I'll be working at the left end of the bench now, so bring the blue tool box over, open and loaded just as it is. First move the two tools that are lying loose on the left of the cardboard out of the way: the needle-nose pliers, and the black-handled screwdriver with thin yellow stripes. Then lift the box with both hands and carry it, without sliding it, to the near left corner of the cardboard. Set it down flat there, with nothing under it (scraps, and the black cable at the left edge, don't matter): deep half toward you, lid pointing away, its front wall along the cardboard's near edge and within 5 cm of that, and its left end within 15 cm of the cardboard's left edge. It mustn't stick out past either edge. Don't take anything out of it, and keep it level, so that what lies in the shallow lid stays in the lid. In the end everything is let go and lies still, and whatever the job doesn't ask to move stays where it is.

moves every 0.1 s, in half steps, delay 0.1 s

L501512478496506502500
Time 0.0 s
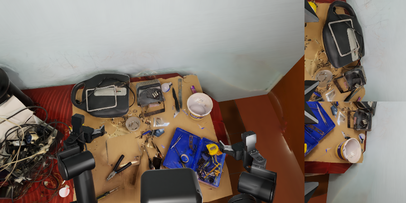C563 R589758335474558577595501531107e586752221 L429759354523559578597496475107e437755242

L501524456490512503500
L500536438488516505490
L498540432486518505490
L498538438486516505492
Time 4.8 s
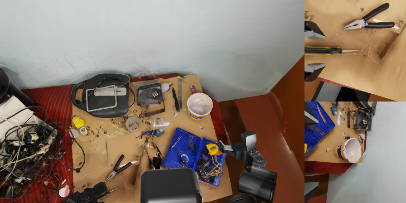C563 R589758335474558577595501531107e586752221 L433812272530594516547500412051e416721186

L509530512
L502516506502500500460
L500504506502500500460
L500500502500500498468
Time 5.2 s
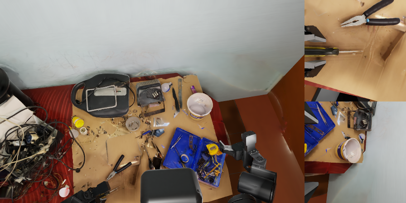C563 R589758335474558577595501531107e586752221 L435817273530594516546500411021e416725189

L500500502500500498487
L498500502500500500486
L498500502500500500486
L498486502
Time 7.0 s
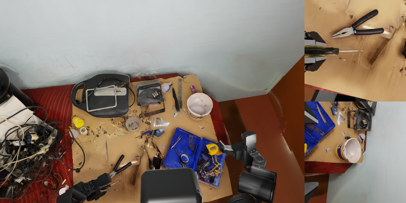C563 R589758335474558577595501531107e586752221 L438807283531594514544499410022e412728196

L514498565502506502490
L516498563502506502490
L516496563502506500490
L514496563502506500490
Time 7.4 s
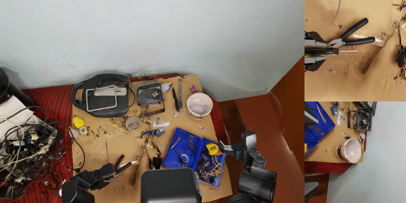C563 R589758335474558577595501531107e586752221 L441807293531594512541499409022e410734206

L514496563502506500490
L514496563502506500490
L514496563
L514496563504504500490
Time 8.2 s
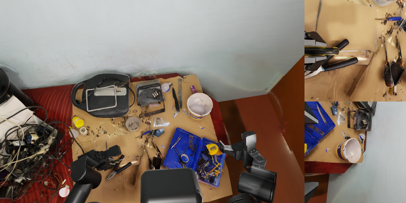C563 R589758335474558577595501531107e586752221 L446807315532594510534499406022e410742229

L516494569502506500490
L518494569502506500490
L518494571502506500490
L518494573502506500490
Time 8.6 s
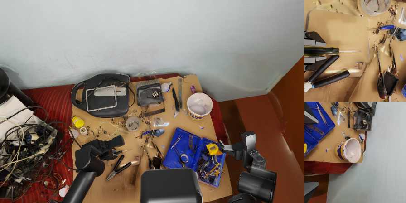C563 R589758335474558577595501531107e586752221 L449807327533594509530499405022e413744241

L518494575502506500490
L518494573502506500490
L518494569502506500490
L518496567502506500490
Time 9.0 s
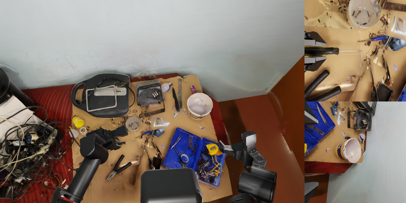C563 R589758335474558577595501531107e586752221 L453808340533594508526499403022e417745254

L515508557
L513518547502504500490
L508528532
L505534522
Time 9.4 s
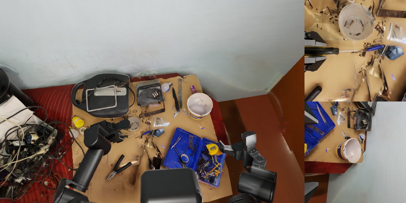C563 R589758335474558577595501531107e586752221 L455811350533594507523500403022e421745263

L505532512
L504526506
L502512504500502500517
L500502502500500500517
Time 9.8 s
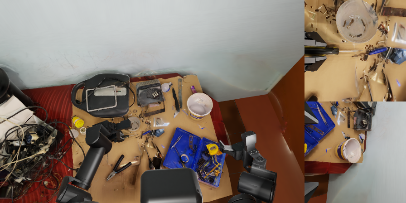C563 R589758335474558577595501531107e586752221 L456817351533594507523499403022e424745265

L502498504502500500514
hold
hold
hold
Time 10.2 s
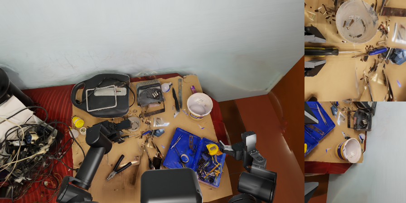C563 R589758335474558577595501531107e586752221 L456817352533594508522500403037e423745265

hold
L500480500
L500460500
L496444502
L496438500
L498462502
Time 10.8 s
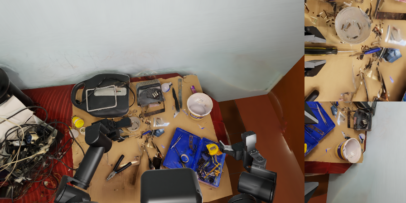C563 R589758335474558577595501531107e586752221 L456808351533594507522500402037e422744265

L498488502
hold
hold
L495500490498496500500
L495500478498492500500
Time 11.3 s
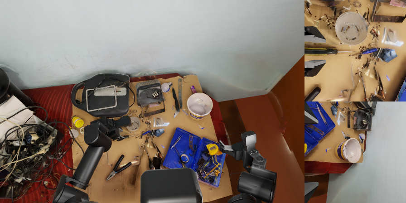C563 R589758335474558577595501531107e586752221 L456805351533594508523500403037e421744264

L496502462500486500507
L497504452500484500507
L497506446500482500509
L495504444500480500506
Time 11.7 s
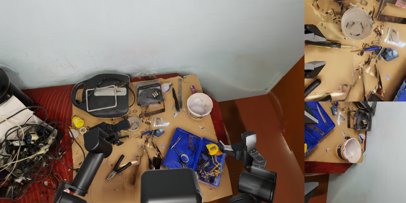C563 R589758335474558577595501531107e586752221 L455805345532594511532500405044e420746257

L495504440498480500509
L496506438498480500506
L496506436498478500509
L496504432498476498507
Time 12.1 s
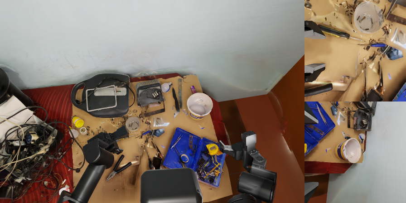C563 R589758335474558577595501531107e586752221 L454805334529594516547500411054e420748246

L498504430500476498510
L496506428500476500507
L499506452498486498500
L502504458498488498507
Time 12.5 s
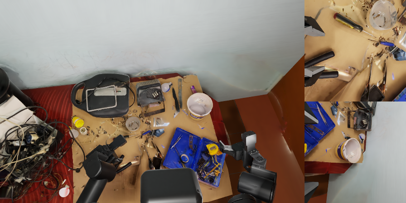C563 R589758335474558577595501531107e586752221 L453805322527594521560501420064e421750233

L496502460500484500506
L499504456498486498505
L500504472498492498500
L499502478500492500506
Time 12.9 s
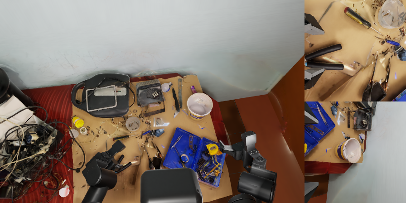C563 R589758335474558577595501531107e586752221 L452805315525594522567500426070e423750226

L499500478500492500506
L501502476500492500500
L499502482500494500500
L499502484498494500500
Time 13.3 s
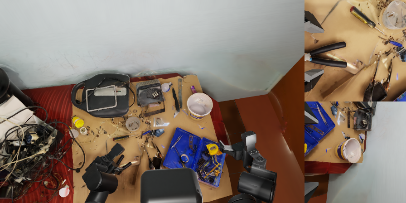C563 R589758335474558577595501531107e586752221 L452805311524594524571500429076e425749222

L497500486500494500500
L501500486500494500500e521502479
L501502484e523502479
L503502490
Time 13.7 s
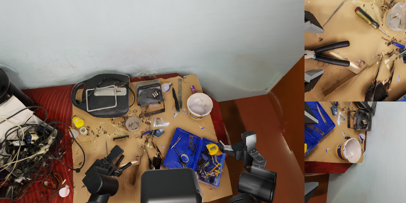C563 R589758335474558577595501531107e586752221 L451805308522594525574500432076e427750218

L500502494
hold
hold
hold
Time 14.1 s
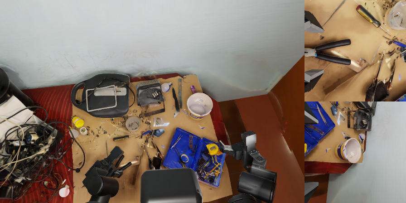C563 R589758335474558577595501531107e586752221 L451806307522594525574500433076e429750217

hold
L504514502
L506528502
L506544502500498498500
L506550504
L504542502
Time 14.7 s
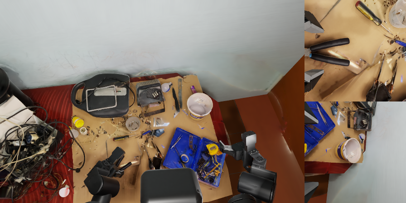C563 R589758335474558577595501531107e586752221 L453811308523594526574500433076e431751216

L504532502
L500516502500500500460
L500504502500500500460e492498504
L498500502500500500469e490498505
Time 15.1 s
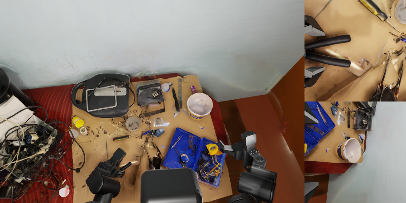C563 R589758335474558577595501531107e586752221 L453817308523594525574500433057e434751216

L500500500500500500486
L500502500500500500486
L500502500500500500486
L500488500
L500474500
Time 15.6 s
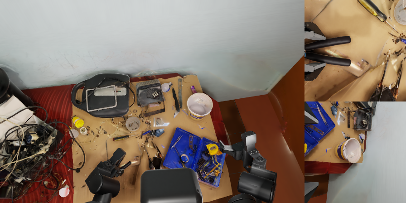C563 R589758335474558577595501531107e586752221 L453816309523594525574500433048e433751217

L500452502500500500488
L500438504
L500458506
L500484506
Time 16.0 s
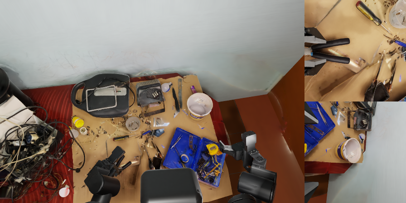C563 R589758335474558577595501531107e586752221 L453808308523594525575499433034e430750218

hold
hold
L502498500500500500540
L502498500500500500540
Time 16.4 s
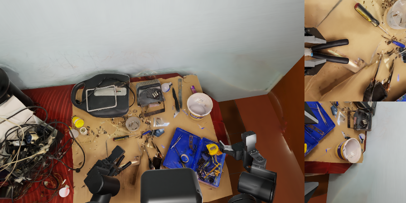C563 R589758335474558577595501531107e586752221 L453807308523594525574500433040e429750218

L500498502500500500531
L500498502500500500512
hold
hold
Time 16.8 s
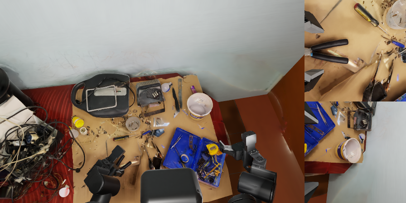C563 R589758335474558577595501531107e586752221 L453807309523594525574500433075e429750219

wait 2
L498506498496500504500
L496512496492498508500
L498520496487498513500
L498524496485500513500
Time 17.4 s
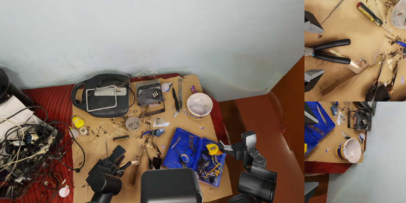C563 R589758335474558577595501531107e586752221 L453809308519596521575500434075e428751222

L498532500485500513500e516514541
L496540500485498515500e532516532
L508542500490500507500
L506534504
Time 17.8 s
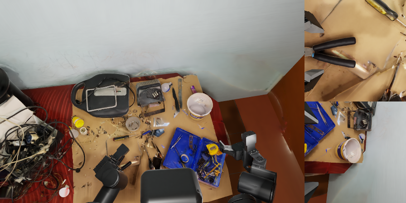C563 R589758335474558577595501531107e586752221 L452816307509599511576500434075e431753229

L500520502500500500460
L500510496498498500460e516504495
L500504496498498500470
L502504496498500500484
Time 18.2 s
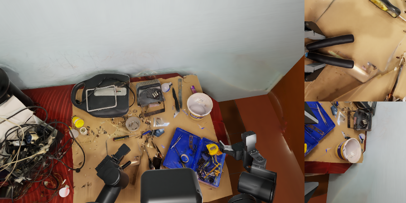C563 R589758335474558577595501531107e586752221 L452818308509599511576501435051e433754229

L502502496498500500484
L502504496500500500484
L500490496
L500474496
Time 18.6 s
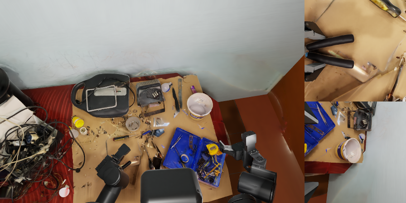C563 R589758335474558577595501531107e586752221 L452818307509599511576500435051e433754229

L500452500
L500438506e489498515
L499458510e500502508
L502488506
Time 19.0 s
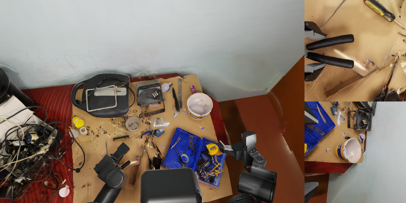C563 R589758335474558577595501531107e586752221 L452810307508599510576500435051e430753230

L500496504
L502496504
L500496504
L500496504
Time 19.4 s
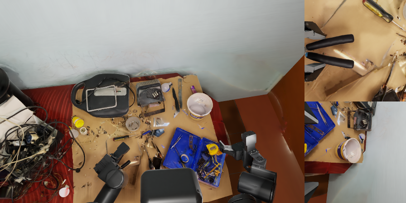C563 R589758335474558577595501531107e586752221 L452809307509599510576500435051e431753230

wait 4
L489500515500504500490
L478500531500506500490
L459500550500508502490
L453498559500512502490
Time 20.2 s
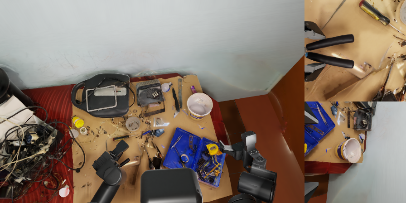C563 R589758335474558577595501531107e586752221 L449809312510599509573499431051e429753234

L461496546502508502490e492498527
L463496546502506502490e490496529
L461502550500510500490
L463498544500508502490
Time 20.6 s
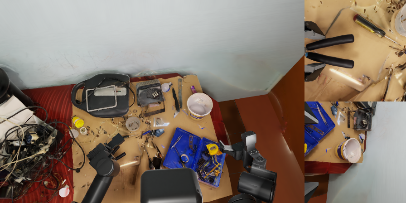C563 R589758335474558577595501531107e586752221 L442809322511599509567499426051e426752240

L461496544500506502490
L461498552500510500490
L466496540502506502490
L466496540502506502490e472482534
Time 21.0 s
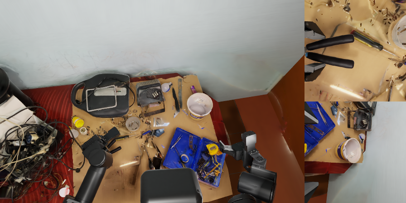C563 R589758335474558577595501531107e586752221 L436809329511599508564499423051e423750246

L463502548500510500490e470478542
L445496561500512504490
L453494559500510502490
L455494557502510502490
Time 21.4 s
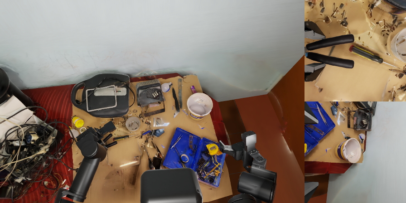C563 R589758335474558577595501531107e586752221 L430809338512599507558499418051e419747254

L457496555502510502490
L461500546500508502490
L465502544500506502490
L472514536502506500490
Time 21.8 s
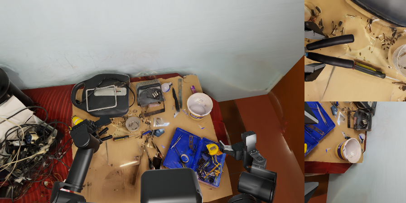C563 R589758335474558577595501531107e586752221 L422809348512599507552499414051e418743262

L478522529
L485532517500502500490
L491534513
L496530504
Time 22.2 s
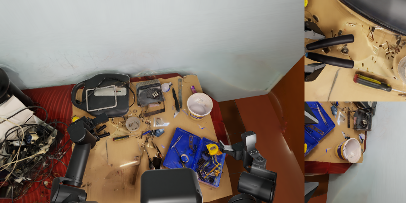C563 R589758335474558577595501531107e586752221 L418814353512599507549501413051e419742267

L500526502
L500514502498500500516
L500506500498500500516
L500500500500502500513
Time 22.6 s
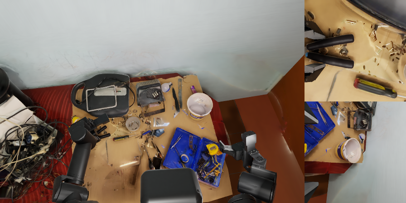C563 R589758335474558577595501531107e586752221 L418818354512599507549500413062e420742269

hold
L498502498
L498504496
L498504496
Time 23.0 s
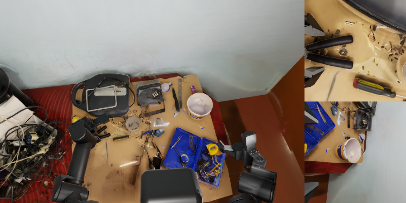C563 R589758335474558577595501531107e586752221 L418818354512599507549500413065e420742269

L500482498
L500462498
L498432502
L498414500
L498444504
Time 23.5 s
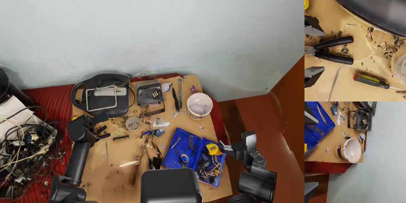C563 R589758335474558577595501531107e586752221 L419808353512599506549499413065e418741267

L498482502
hold
hold
R496510502496496498495 L516500493500502498500
R494518504490490497495 L533500484502504498500
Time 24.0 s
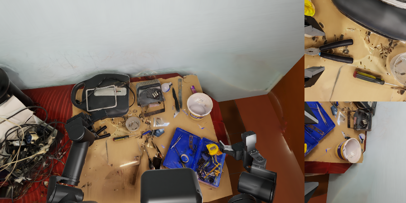C563 R588758335473559576595501532106e588751222 L419803354512599507548500412065e416741266

R490526509486484495489 L555500477502508496500
R491530513486482493491 L568502470502512494500
R490524509488486495494 L555502475502510496500
R490522509490488495490 L553504473502510496494
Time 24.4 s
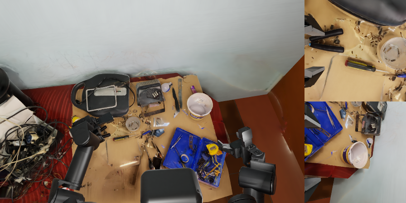C563 R587763337469566568591501541096e595750226 L429803350515599508543500410065e417743262

R490526509488486493492 L562502472502510494494e497506480
R490528509488486493494 L568502470502512494495e497504482
R490524509488486493490 L562500470502512496495
R488526509488484493491 L566500470502512496500
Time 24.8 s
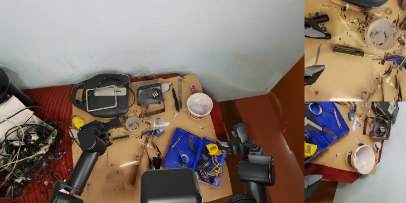C563 R585768338466573559587501548087e603747231 L441803345519598508537500407059e417744258

R491526511488484493494 L570502468502512494500
R494518506492490496500 L549502479500508496500
R494516506492490494491 L547502479500508496500
R490522507490486493491 L559498475502510496500
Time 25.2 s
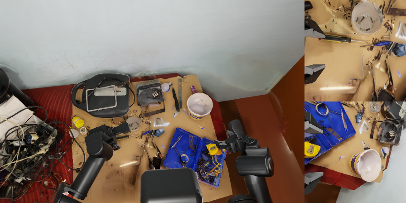C563 R584773339465579550583501556078e609745237 L452803340522597507530500405056e419746255

R490524509489486491494 L572498468502512494500e506506492
R494516506494490494500 L551500477500508496500e500500498
R494516504494490494492 L545500479500508496493
R494520504492490492492 L557496479502510496493
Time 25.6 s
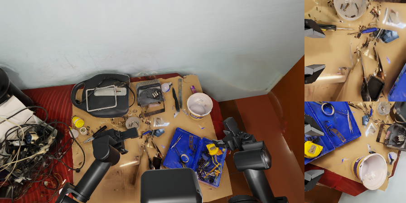C563 R583778340465584542578501563069e614742243 L464803334526596506524500403054e421747254

R492522506490488493495 L570498472502512494495
R494512506494492496500 L549500479500510496500
R496512506496492494493 L547500479500508496500
R494516504494490492493 L559498477502510494500
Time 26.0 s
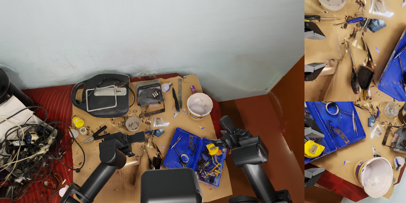C563 R582781341466587536574501567064e617740247 L473803330529596505517500402050e423749253

R492520506492488492495 L574498470502512492500
R496512506496492496500 L549500479500508496500
R496510506496494496494 L549498479500508496493e508502506
R496514504494492494494 L559498477502510494493e510504505
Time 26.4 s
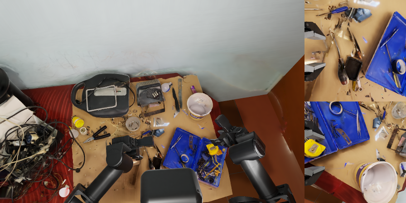C563 R580784342468590530570501572057e619737252 L485803326532595503511500401049e427751252

R494516506494490492500 L570496472502514494495
R496510504496494494500 L547496481500508496500
R496510504498494494495 L549494483500508496500
R498514506496492494495 L559496481502510496500
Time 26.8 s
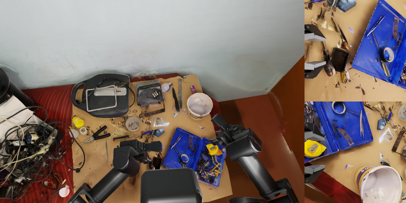C563 R579787343470592525566501575052e620736256 L495802321536593501504500400043e429752253

R496516506494490492500 L572496472502512494500
R498508506498494494500 L547496483500508494500
R498508506498494494494 L547496481500508494493
R498514504496492494494 L557498479500510496493
